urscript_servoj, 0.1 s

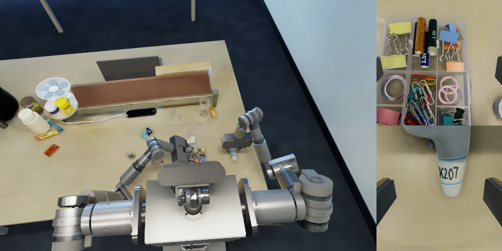R joints 135 -81 -109 -98 30 136 30, 378 -253 91, 0 1 -100, 0 -100 -1, 62. L joints -101 -97 144 -110 -24 85 24, 371 -25 67, 5 -65 -76, -100 -7 -1, 79. Camera -118 10 1237, 51 -2 -86, -6 -100 -2
servoj([2.3618, -1.4101, -1.9009, -1.7062, 0.5220, 2.3797, 0.5206]) # right
rq_move(59) # right
servoj([-1.7586, -1.6992, 2.5128, -1.9235, -0.4102, 1.4917, 0.4237]) # left
rq_move(2) # left

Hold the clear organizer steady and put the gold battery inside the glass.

rq_move(57) # right
servoj([-1.7582, -1.6895, 2.5104, -1.8879, -0.4171, 1.4658, 0.4431]) # left
rq_move(1) # left
